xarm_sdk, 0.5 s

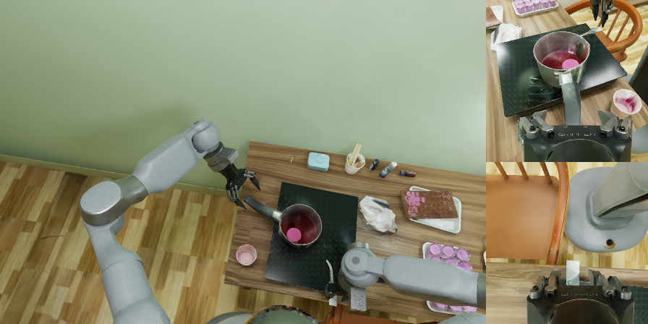R 189 -243 103, -15 0 -99, 4 100 0, 46. L 479 48 182, -31 -57 -76, -88 48 0, 86. Camera 33 54 1288, 47 3 -88, 9 -100 1
right.set_servo_cartesian([188.8, -242.8, 103.3, -179.9, -8.7, 177.9])
right.set_gripper_position(382)
left.set_servo_cartesian([479.4, 47.9, 181.8, -179.7, -40.2, -119.1])
left.set_gripper_position(714)

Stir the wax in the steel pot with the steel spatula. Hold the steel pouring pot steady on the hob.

right.set_servo_cartesian([189.4, -243.9, 83.6, -179.9, -8.8, 178.0])
right.set_gripper_position(380)
left.set_servo_cartesian([475.5, 41.2, 165.4, -179.9, -40.5, -118.9])
left.set_gripper_position(470)
